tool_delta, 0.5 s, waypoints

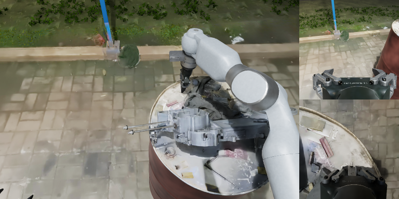R 162 815 645, -3 100 -1, 1 1 100, 19. L -413 695 143, 16 59 79, 98 -2 -19, 102. Camera 834, 0 81 58, 100 0 0

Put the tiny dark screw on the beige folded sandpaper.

R500501510500500500501
